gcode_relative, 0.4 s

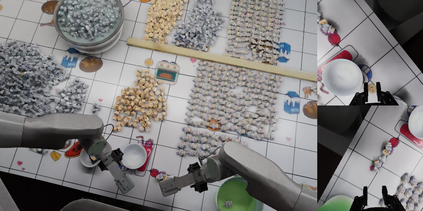R 222 -140 125, -13 22 -97, 86 52 0, 29. L 223 124 66, -14 -18 -97, -78 63 0, 17. Camera 137 -48 1104, 30 6 -95, 21 -98 0

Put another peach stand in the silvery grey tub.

T1 G91 G1 X-0.8 Y48.7 Z-28.8 A0.0 B-0.2 C-4.5 S28.5
T2 G91 G1 X10.8 Y56.3 Z-1.4 A0.7 B-0.3 C5.0 S0.5
